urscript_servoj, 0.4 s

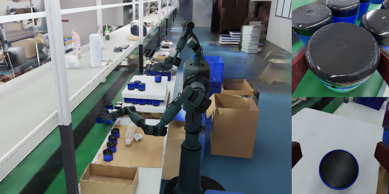R joints 66 95 106 131 96 -59 -29, 297 -468 296, 36 -76 -54, -90 -43 0, 76. L joints -122 -99 143 -67 -17 34 -3, 628 -18 32, 55 -66 -51, -77 -64 0, 59. Camera 86 1829 897, 13 -93 -34, -99 -14 0
servoj([1.1565, 1.6616, 1.8434, 2.2866, 1.6837, -1.0219, -0.5131]) # right
rq_move(31) # right
servoj([-2.1331, -1.7284, 2.4976, -1.1654, -0.3037, 0.5996, -0.0564]) # left
rq_move(81) # left

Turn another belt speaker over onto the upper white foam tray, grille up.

rq_move(29) # right
servoj([-2.1523, -1.7226, 2.4956, -1.2280, -0.2937, 0.6629, -0.0874]) # left
rq_move(124) # left
